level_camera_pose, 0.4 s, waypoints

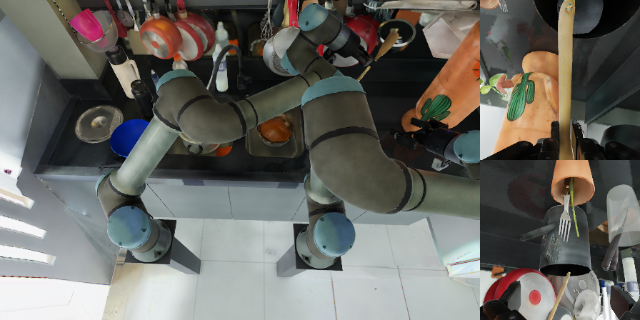R 528 709 509, -37 50 78, -90 1 -43, 87. L 449 634 734, 82 57 7, -15 10 98, 15. Camera 972, -1 88 47, 100 2 0
R632677377463550578410501457087 L612658434582557507485510598015

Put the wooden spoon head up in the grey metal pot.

R632677377463550578410501457088 L608686432582557506485512598000
